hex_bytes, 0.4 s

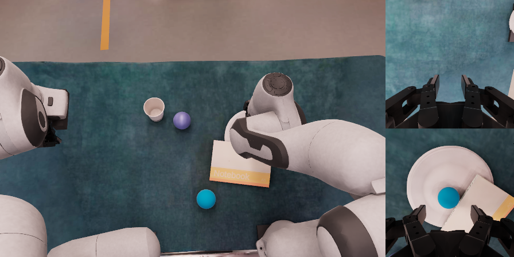R 198 1040 343, 0 100 0, 39 -1 -92, 70. L -366 857 273, 0 100 -3, 6 -3 -100, 36. Camera 1151, 0 95 31, 100 0 0

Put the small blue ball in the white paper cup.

8048058F38008008002D380080080080080080094E
